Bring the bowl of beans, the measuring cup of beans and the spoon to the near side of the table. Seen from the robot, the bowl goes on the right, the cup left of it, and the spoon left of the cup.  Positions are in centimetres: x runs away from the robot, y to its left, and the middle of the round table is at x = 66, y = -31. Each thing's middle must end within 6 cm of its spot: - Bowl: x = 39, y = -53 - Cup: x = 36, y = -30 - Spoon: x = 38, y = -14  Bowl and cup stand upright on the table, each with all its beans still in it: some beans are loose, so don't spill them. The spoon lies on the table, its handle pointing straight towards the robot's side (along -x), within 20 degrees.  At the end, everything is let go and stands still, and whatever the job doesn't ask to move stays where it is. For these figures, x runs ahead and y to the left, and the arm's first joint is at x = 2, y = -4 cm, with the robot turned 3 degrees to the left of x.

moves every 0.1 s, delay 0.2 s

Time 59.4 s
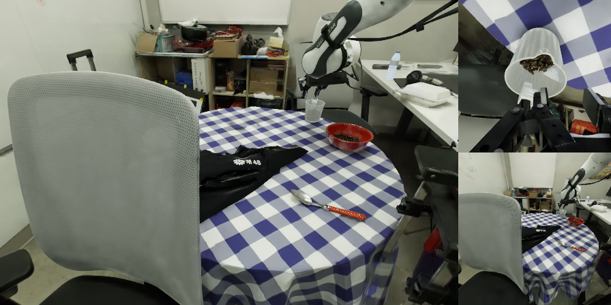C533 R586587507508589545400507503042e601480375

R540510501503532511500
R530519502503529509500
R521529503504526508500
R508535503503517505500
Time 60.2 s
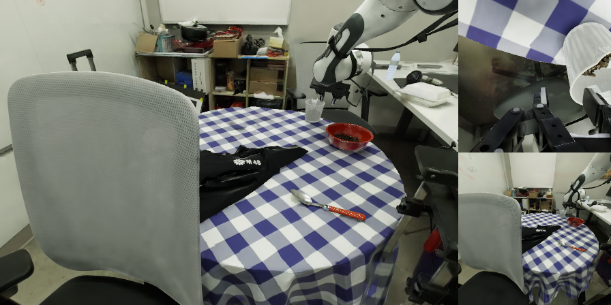C533 R604596506516589543415491552042e602485376

R494516509
R495512508
R497510507
R497508507
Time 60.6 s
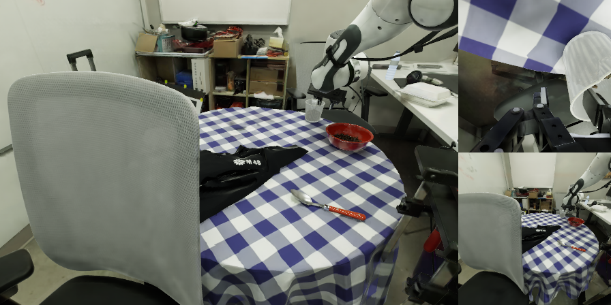C533 R603600506517588544415490552042e602490376

R498508506
R498508506
R498508505
R497506506
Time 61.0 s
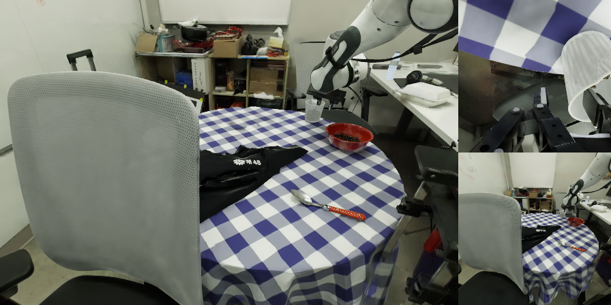C533 R602600507517588544415490552042e603491376

R495502507
R493498507
R493495505
R495495503
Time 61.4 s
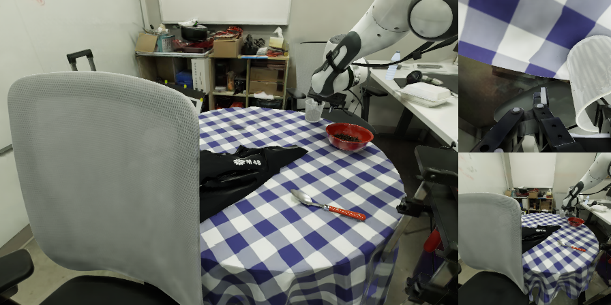C533 R603603507517588544415491552042e604494376

R498497501
hold
R502500498
R502500498
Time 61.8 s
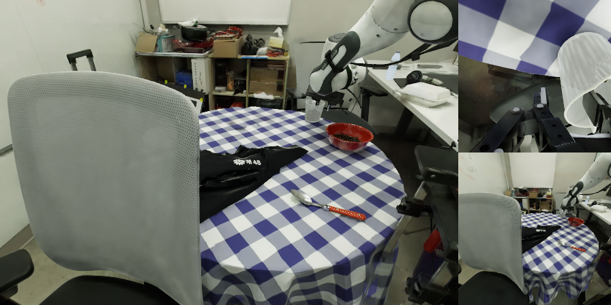C533 R601602508516588544415490551042e604495376

R501500498
R500500498
R500500498
R500500498
R500500498
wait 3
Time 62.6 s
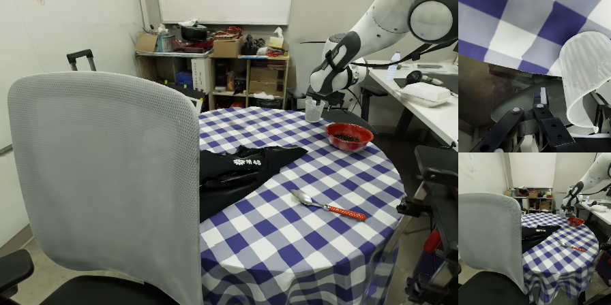C533 R602602508516588544415490551042e604495376

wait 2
R499499499500500500460
R499498499500500500460
R500498500500500500461
R500499500500500500471
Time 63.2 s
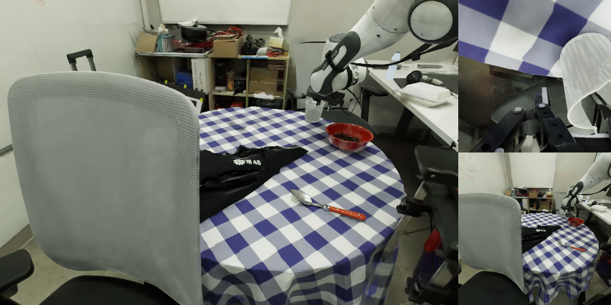C533 R602602508516588544415490551034e604495376

R500499500500499500481
R500500500500499500492
R500500500500499500494
R500500500500499500494
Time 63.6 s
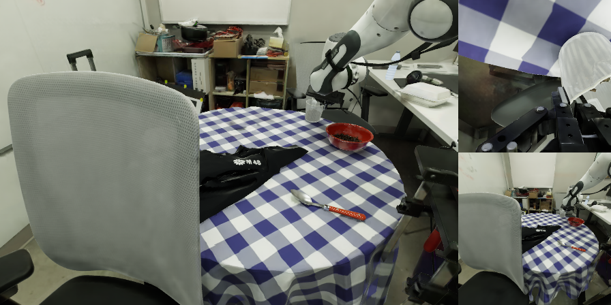C533 R602602508516588544415490552006e604494376

R500500500500499499494
hold
hold
hold
hold
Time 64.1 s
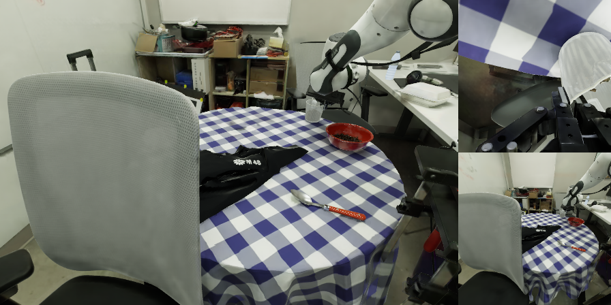C533 R602602508516589544415490551006e604494376

R501496501
R501492501
R501483501
R501475501
R501470500
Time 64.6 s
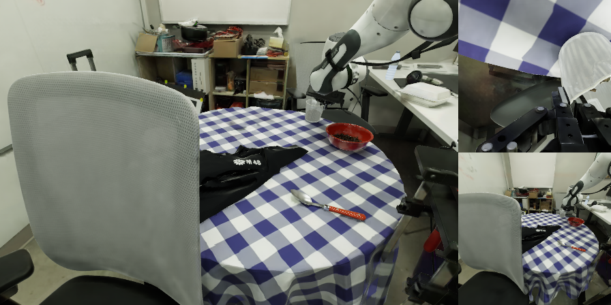C533 R602601508516588544414490551006e604493376

R501468499
R502472498
R503478498
R504486498
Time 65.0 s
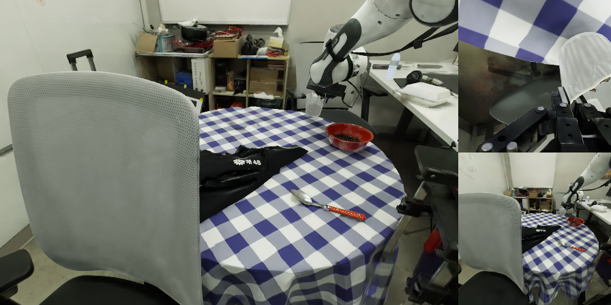C533 R601593509515588544414489550006e602487376

R504492498
R504496499
R503498500
R503497501
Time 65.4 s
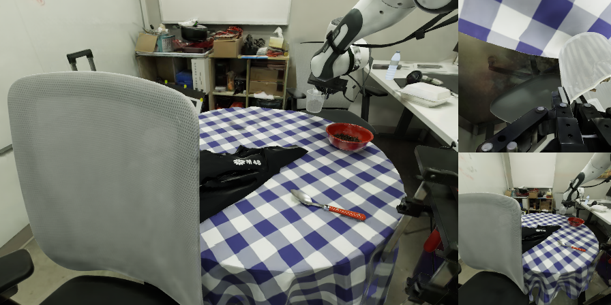C533 R601590508515588544414490551006e602483375

R502497501
R502497502
R502497501
R502498501
R502499501
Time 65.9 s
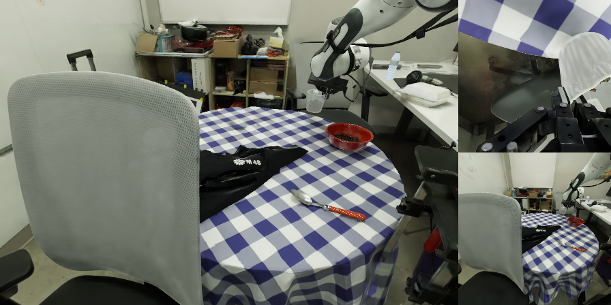C533 R601590508515588544414490551006e602483375

R502500500
hold
hold
hold
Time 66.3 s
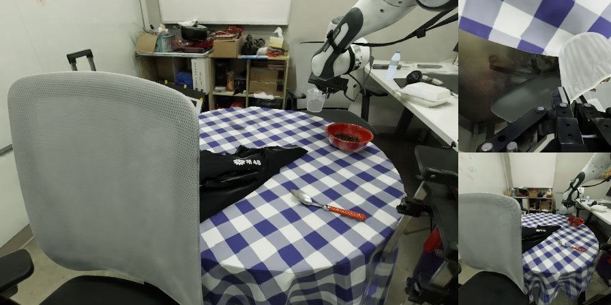C533 R602589508516588544414490551006e602482375

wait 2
R500493499
R499486497
R498478484500501501494
R497473471500502501495
R496474450500504501495
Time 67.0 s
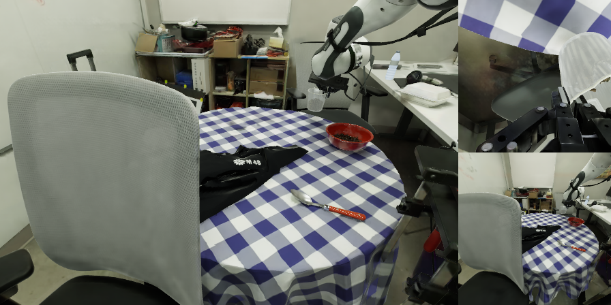C533 R602588508516588544414490551006e601480375

R495476432499506501495
R494482416499508501495
R494486407499510501494
R495490403499511502495
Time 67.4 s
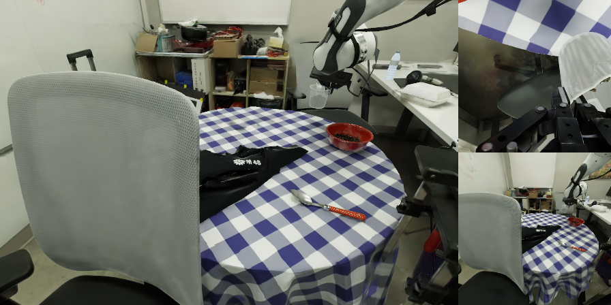C533 R600581495518588544416491553006e593466368

R497492404500511502495
R498493406501511503495
R498494409501511503495
R498494412501511502495
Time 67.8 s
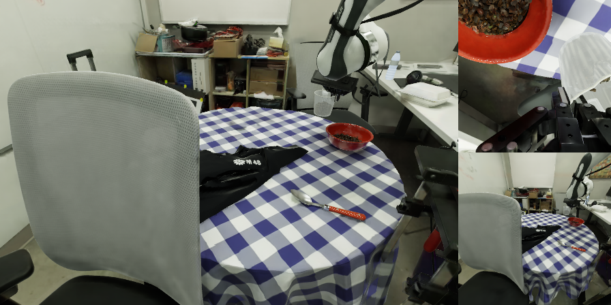C533 R598580468523588541421492561006e583453354

R497493415502511502495
R495493417503511502495
R494494419503511502495
R494496421503511503495
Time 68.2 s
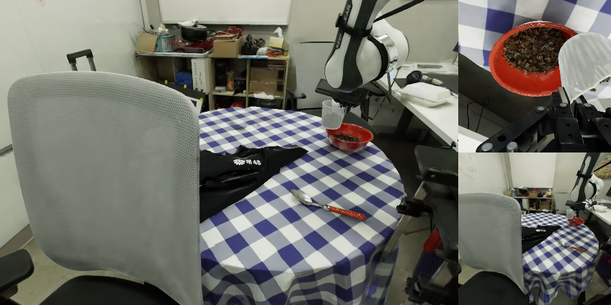C533 R598581444527589538426493567006e576446341

R494498423503510503495
R494502426503510503495
R494506428504510502495
R493513435504510502495
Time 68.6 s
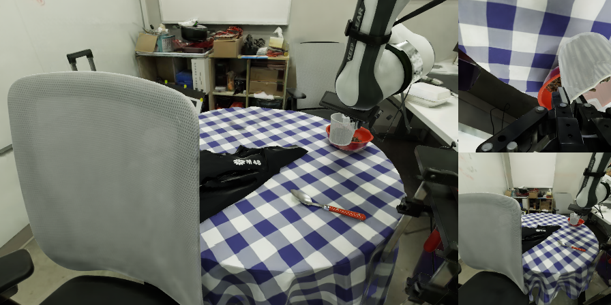C533 R596583417530589535433494574006e570441325

R491521441504509503495
R491529458504506503495
R493533474504505503495
R496531493504504502495
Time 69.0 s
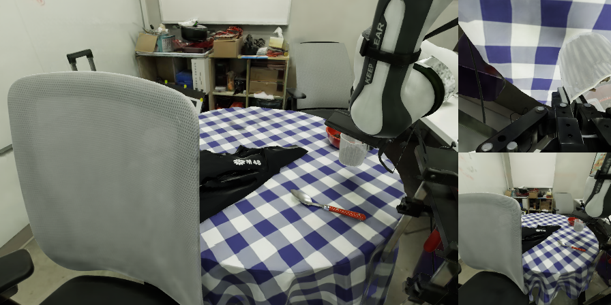C533 R595589391533589532440494580006e566442312

R497530505504503502495
R497525513504503502495
R495521516504503502495
R493516516504502503495
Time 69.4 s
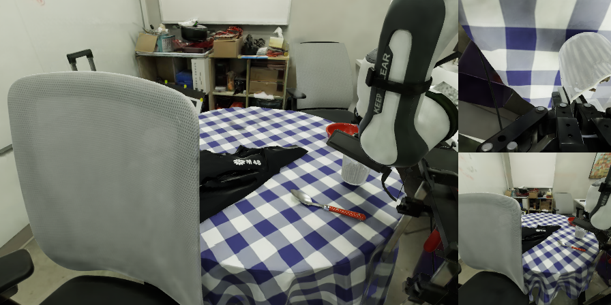C533 R596596385534589532441494580006e564446312

R492514515504502503495
R492511513503502503495
R492508513503502502495
R492506512503502502495
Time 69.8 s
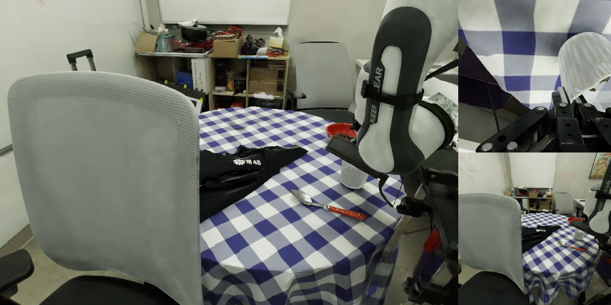C533 R596600386534588532441493580006e562449314

R492506512503502502495
R493505511503502502495
R493505511503502502495
R495505510502502502495
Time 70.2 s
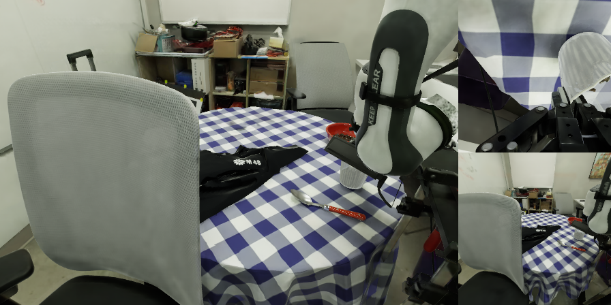C533 R596600387534588532441493581006e562450315

R497505507
R499503505
R500501503
hold
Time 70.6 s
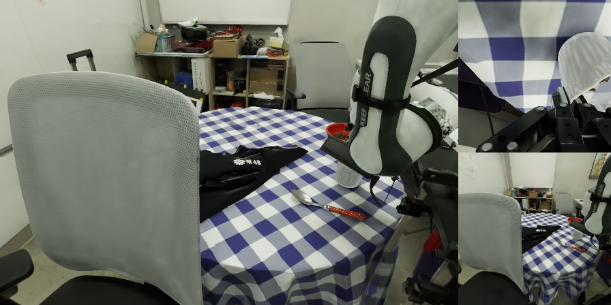C533 R594601389533588534443490582006e561451316

hold
hold
hold
R500500499500499500537
R500500499500499500537
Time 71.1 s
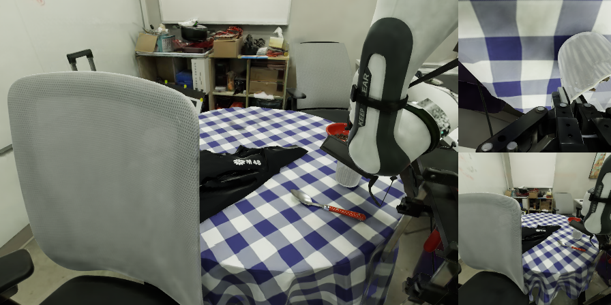C533 R594601390533588534443490582006e561452317

R500500498500499500534
R501499499500500500524
R501499500500500500515
R501499500500500500505
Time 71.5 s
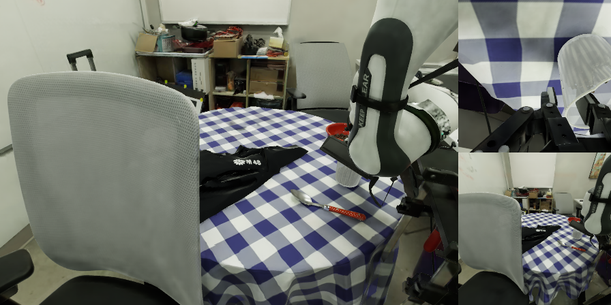C533 R594602390532588534443490581037e561452317

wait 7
R501490498
R502482498
R502464496
R501448495
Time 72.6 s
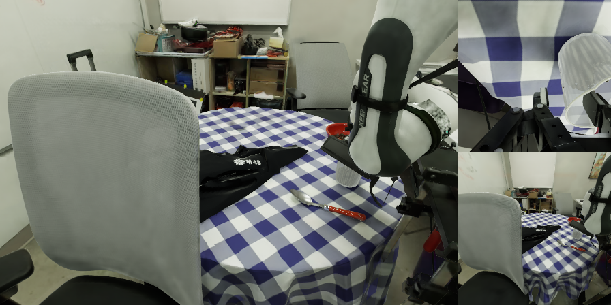C533 R594601390532588534443490581042e562451316

R499440491
R497438486497501501500
R497448484496501501500
R497459484496501501500
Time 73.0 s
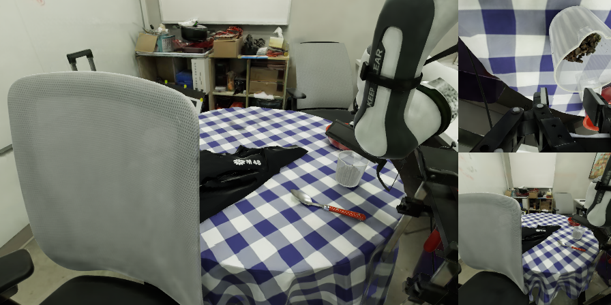C533 R596589392533587537442488580042e564444309

R498476486497501501500
R499487490497501501500
R500494493
R499496496
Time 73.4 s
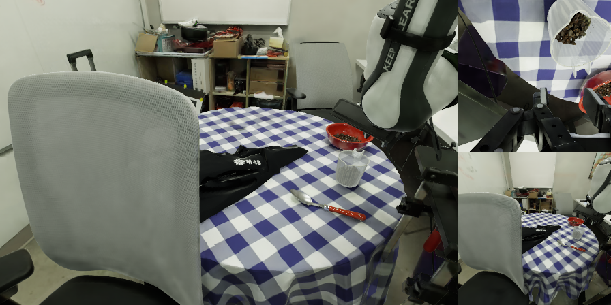C533 R595578390533587536442489581042e569436298

R498497496
R496497496
R496497497
R496497498
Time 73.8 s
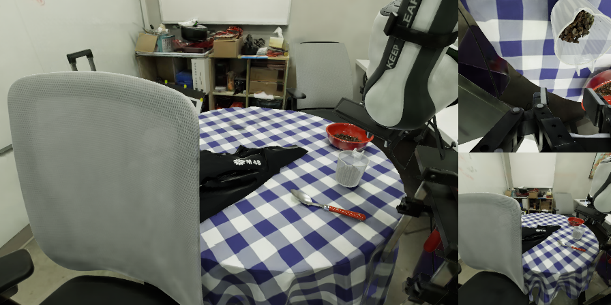C533 R596577389533588535443489581042e570435297

R497498498
hold
hold
hold
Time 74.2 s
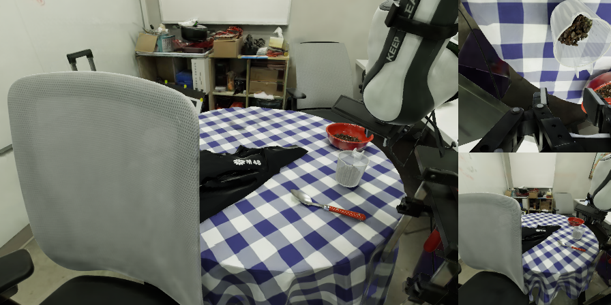C533 R595576388532589533443490582042e571433297

hold
hold
hold
hold
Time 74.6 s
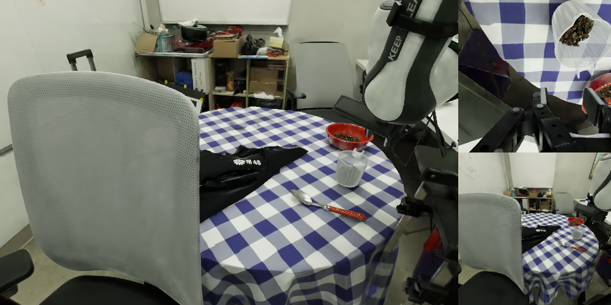C533 R595576388532589533443490581042e571433297

hold
hold
hold
hold
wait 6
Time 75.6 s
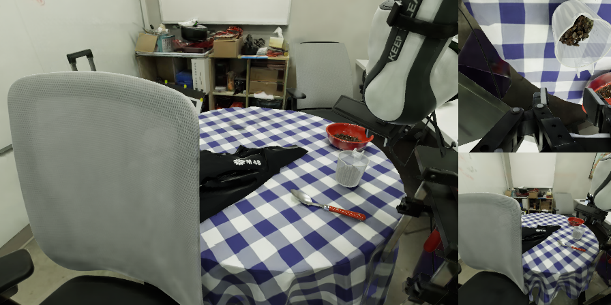C533 R595576388532589533443490582042e571433297

hold
hold
hold
hold
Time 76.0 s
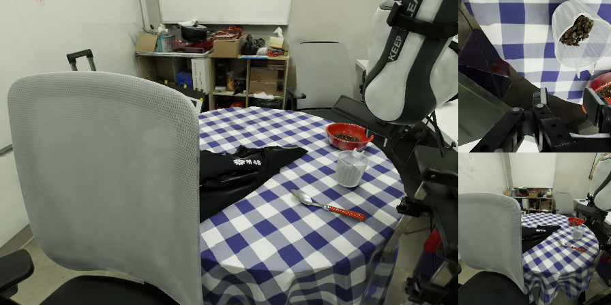C533 R595576388532589533443490582042e571433297

done
